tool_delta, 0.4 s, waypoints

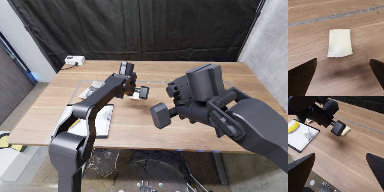R 79 349 293, -38 62 69, 88 0 48, 86. L -61 517 515, 17 77 62, 96 0 -27, 86. Camera 629, -1 73 68, 100 1 0

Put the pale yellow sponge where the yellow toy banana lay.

R500500500500500500501 L497500488500500500499
